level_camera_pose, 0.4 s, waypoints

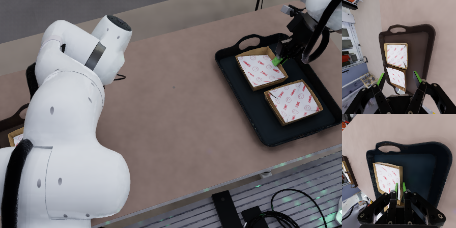R 366 1096 910, -49 85 -18, 79 52 31, 17. L -295 1006 624, -51 81 -29, 72 59 38, 88. Camera 1134, 1 84 54, 100 -1 0
R592774477451585482579552531017 L426751406449581471572559538088

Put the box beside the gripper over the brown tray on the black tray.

R596764479451585482579552531017 L426751406449581471572558538088
